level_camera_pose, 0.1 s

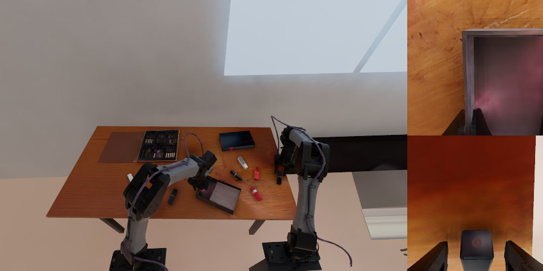R 417 865 499, -12 91 -40, 95 -1 -31, 41. L -14 847 414, 6 99 12, 91 -1 -42, 3. Camera 884, 0 75 67, 100 0 0
R604716375488591460595499469041 L497712353506599512591499458003

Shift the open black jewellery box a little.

R604716375488591461595499469040 L495711349502599514598501480000
